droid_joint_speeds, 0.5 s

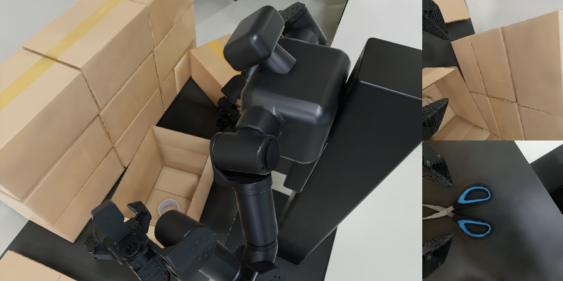R joints -50 -50 112 -116 44 25 56, 205 -169 29, 1 0 -100, 49 87 1, 80. L joints 23 26 71 -151 -5 75 -95, 272 443 466, 75 -31 -58, -38 -92 0, 95. Camera -87 583 1229, 25 -50 -83, -90 -43 -1

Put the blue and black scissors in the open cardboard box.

[0.01, 0.01, 0.00, 0.03, 0.00, -0.01, -0.02, 0.16, 0.00, 0.00, 0.00, 0.00, 0.00, 0.00, 0.00, 0.00]
